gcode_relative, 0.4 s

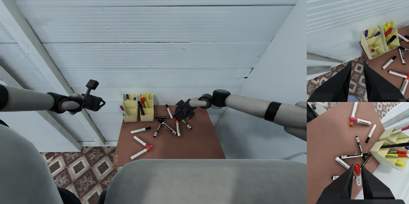R 451 -62 140, 0 51 -86, 65 66 38, 19. L 508 348 204, 66 -25 -71, -35 -94 0, 29. Base. Camera 63 58 665, 70 0 -72, 0 -100 0

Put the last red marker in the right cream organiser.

T1 G91 G1 X38.3 Y29.3 Z39.2 A9.1 B6.9 C-10.3 S0.0
T2 G91 G1 X0.0 Y0.0 Z0.0 A0.0 B0.0 C0.0 S29.8
